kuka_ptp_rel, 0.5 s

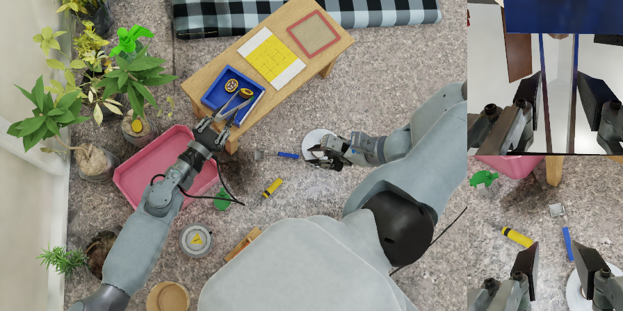R joints -107 -10 -11 112 55 30 12, 203 -353 190, 52 37 -77, 58 -82 -1, 32. L joints 28 -70 49 -75 140 22 -14, 419 -250 307, 25 -97 0, 97 25 -1, 31. Camera 96 18 1436, 19 -16 -97, -65 -76 0

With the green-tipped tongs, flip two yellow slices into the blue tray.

R: GRIP(32.4)
L: PTP_REL {A1 0.01, A2 0.07, A3 -0.04, A4 0.02, A5 0.04, A6 0.00, A7 -0.31}
L: GRIP(29.9)
